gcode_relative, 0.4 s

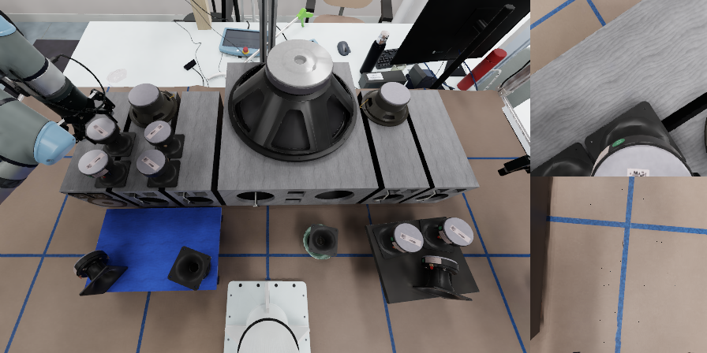R 443 -808 186, 0 -3 -100, 7 -100 3, 88. L 535 480 286, 1 0 -100, 87 -50 0, 82. Camera 165 11 811, 39 -1 -92, -1 -100 1

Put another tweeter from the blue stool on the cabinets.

T1 G91 G1 X0.0 Y0.0 Z0.0 A0.0 B0.0 C0.0 S87.6
T2 G91 G1 X-0.2 Y0.6 Z-3.6 A0.0 B0.0 C0.0 S46.0
